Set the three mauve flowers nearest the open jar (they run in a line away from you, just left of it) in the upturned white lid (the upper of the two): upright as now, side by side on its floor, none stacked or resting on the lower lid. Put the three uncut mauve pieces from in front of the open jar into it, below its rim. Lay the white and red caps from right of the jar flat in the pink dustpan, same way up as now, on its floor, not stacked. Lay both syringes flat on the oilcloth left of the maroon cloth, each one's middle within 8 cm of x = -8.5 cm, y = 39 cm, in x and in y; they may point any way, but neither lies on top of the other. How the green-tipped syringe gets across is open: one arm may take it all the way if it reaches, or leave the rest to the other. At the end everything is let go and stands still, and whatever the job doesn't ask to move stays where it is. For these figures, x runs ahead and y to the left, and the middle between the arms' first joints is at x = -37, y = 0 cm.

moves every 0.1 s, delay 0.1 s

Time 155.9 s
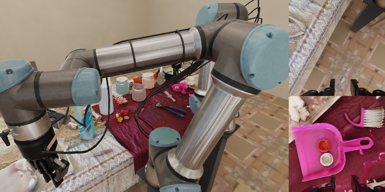C531 R560653560500600500496500400030 L436612322500600500591500459029

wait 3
R500500499500501500500
R499501498500504500500
R497503496500508500500
R495505493500513500500
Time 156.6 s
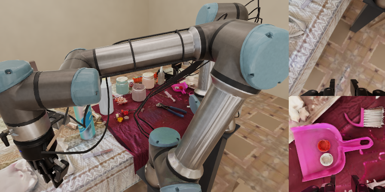C531 R560653560500600500494500400030 L436612322500600500591500459029

R492506491500518500500
R490508488500523500500
R488510486500528500500
R487512483500532500500
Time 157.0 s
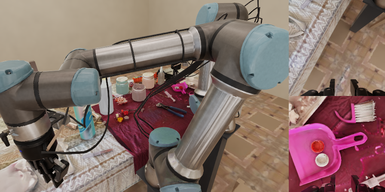C531 R558655558500600500478500402030 L436612322500600500591500459029

R486513482500535500500
R485514480500538500500
R485514479500539500500
R485515478500540500500
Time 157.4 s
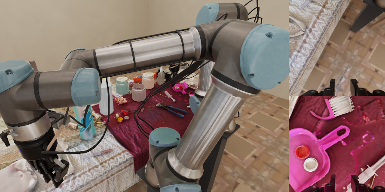C531 R554658553500600500450500413030 L436612322500600500591500459029

R485515477500540500500
R486515477500540500500
R487514478500539500500
R488514479500537500500
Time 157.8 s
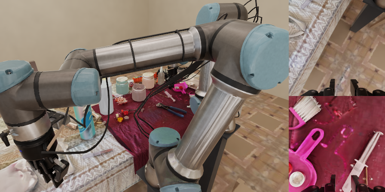C531 R551660549500600500427500431030 L436612322500600500591500459029

R489513480500534500500
R490511482500530500500
R492510485500526500500
R493508487500521500500
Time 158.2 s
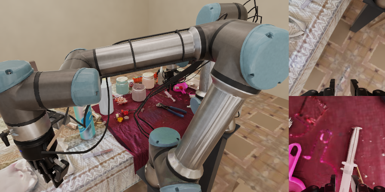C531 R549663544500600500411500455030 L436612322500600500591500459029

R495506491500515500500
R497504494500510500500
R498503496500505500500
R499502498
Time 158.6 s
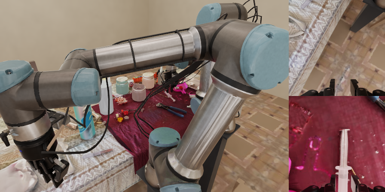C531 R547665542500600500405500469030 L436612322500600500591500459029

hold
hold
hold
hold
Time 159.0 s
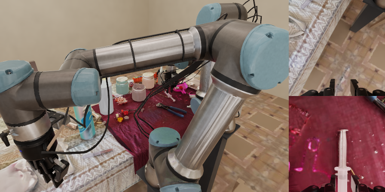C531 R547665541500600500405500470030 L436612322500600500591500459029

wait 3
R500500501
R500501502
R500501502
R499502503
R499502504
R499502504
R499502505
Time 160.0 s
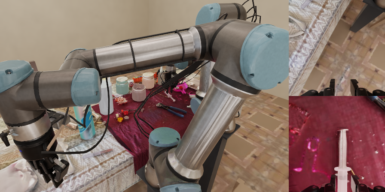C531 R547666541500600500405500470030 L436612322500600500591500459029

R499501504
R499501504
R499501504
R499501504
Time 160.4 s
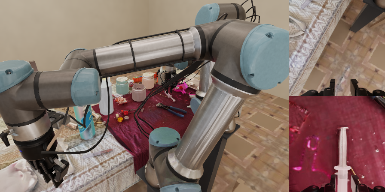C531 R547666542500600500405500470030 L436612322500600500591500459029

R499502504
R499502504
R499502504
R499502504
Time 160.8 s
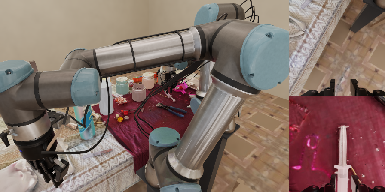C531 R546667543500600500405500470030 L436612322500600500591500459029

R499502504
R499502503
R499502503
R499503502
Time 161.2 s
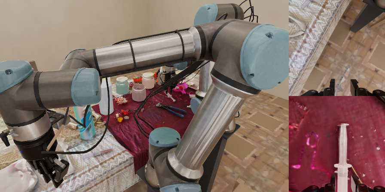C531 R546668543500600500405500470030 L436612322500600500591500459029

R499503502
R500503502
R500503502
R500503501
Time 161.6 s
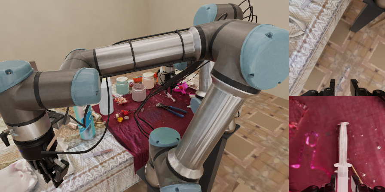C531 R546668544500600500405500470030 L436612322500600500591500459029

R500503501
R500504500
R500504500
R500504500
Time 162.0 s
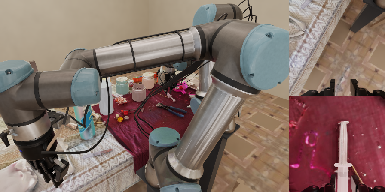C531 R546669544500600500405500470030 L436612322500600500591500459029

R500504500
R500504500
R500504500
R500504500
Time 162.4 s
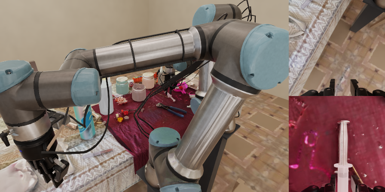C531 R546670544500600500405500470030 L436612322500600500591500459029

R500504500
R500504500
R500504500
R500504500
